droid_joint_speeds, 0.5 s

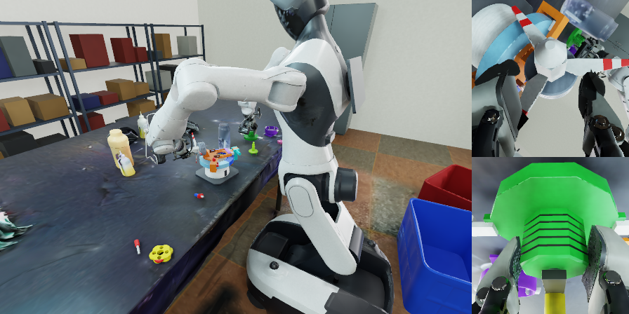R joints 22 -61 -65 -82 -22 -31 39, 430 -358 57, 0 -26 -96, 100 -1 0, 50. L joints -23 -33 60 -84 -96 -8 -45, 442 250 185, 25 -78 -58, 55 -38 75, 46. Camera -279 985 684, 46 -75 -47, -85 -53 0

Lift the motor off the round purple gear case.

[-0.09, -0.02, 0.01, 0.07, -0.02, 0.03, -0.03, 0.94, 0.00, 0.00, 0.00, 0.00, 0.00, 0.00, 0.00, 0.62]
